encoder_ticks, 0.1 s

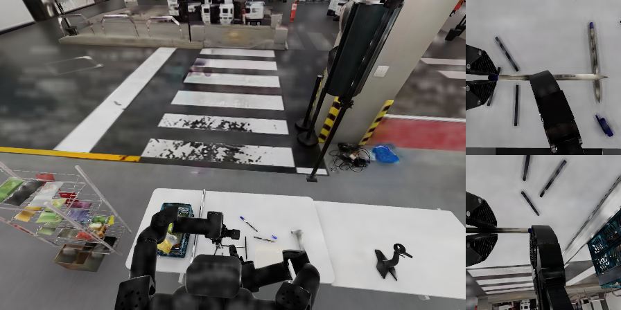R joints -55 -33 115 -114 -28 59 -55, 376 -36 103, 83 31 -47, 51 -3 86, 8. L joints -83 17 -109 -95 50 66 -23, 390 41 106, -1 -2 -100, -100 4 0, 6. Camera -56 -59 1377, 70 3 -72, 5 -100 1
1425,1678,3358,748,1735,2716,1419,8,1100,2241,806,972,2611,2796,1787,6

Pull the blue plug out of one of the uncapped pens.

1419,1657,3368,742,1737,2714,1419,0,1091,2277,788,951,2605,2796,1786,0
